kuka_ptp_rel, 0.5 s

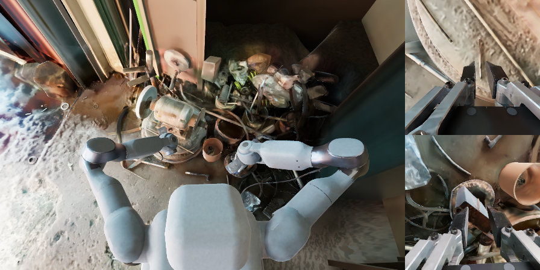R joints 37 40 -103 118 3 -26 -46, 362 -189 282, 13 3 -99, 75 65 12, 27. L joints -14 -59 92 -82 -150 -4 -49, 519 188 153, 29 11 -95, 37 -93 0, 15. Camera 10 18 1503, 39 -3 -92, -3 -100 2

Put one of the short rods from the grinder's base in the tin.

R: GRIP(26.8)
L: PTP_REL {A1 1.65, A2 0.36, A3 -2.15, A4 1.00, A5 1.61, A6 0.97, A7 -0.65}
L: GRIP(14.3)
